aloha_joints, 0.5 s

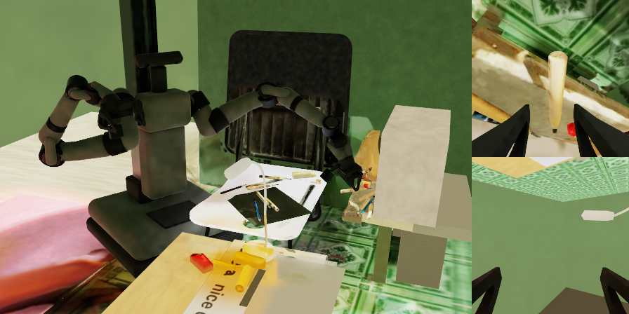R joints 39 65 127 -142 3 -66 -63, 324 -264 382, 93 0 -38, 2 100 5, 89. L joints 51 140 41 -75 7 -24 -51, 534 537 48, 15 31 -94, -91 41 -1, 40. Torso joints 40. Base. Camera 1600 -839 781, -75 57 -34, 61 80 0
[0.884, 2.438, 0.721, -1.314, 0.119, -0.427, -0.882, 0.44, 0.673, 1.134, 2.209, -2.474, 0.045, -1.145, -1.098, 0.99, 0.040, 0.000, 0.000, 0.000]

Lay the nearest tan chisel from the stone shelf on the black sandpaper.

[0.879, 2.505, 0.643, -1.292, 0.180, -0.435, -0.820, 0.00, 0.673, 1.134, 2.209, -2.474, 0.045, -1.145, -1.098, 0.99, 0.040, 0.000, 0.000, 0.000]
